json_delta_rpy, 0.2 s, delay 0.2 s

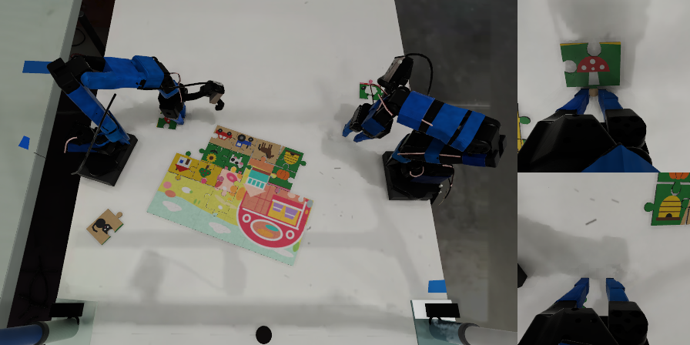R 69 -191 59, 11 18 -98, 28 94 20, 17. L 118 182 12, 2 -3 -100, 100 -9 3, 9. Camera -262 -18 636, 37 2 -93, 8 -100 1

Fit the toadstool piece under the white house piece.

{"left": {"position": {"x": -1.5, "y": -1.7, "z": 13.2}, "rotation": {"roll": 3.0, "pitch": 2.6, "yaw": 0.9}, "grip": 0.07}}
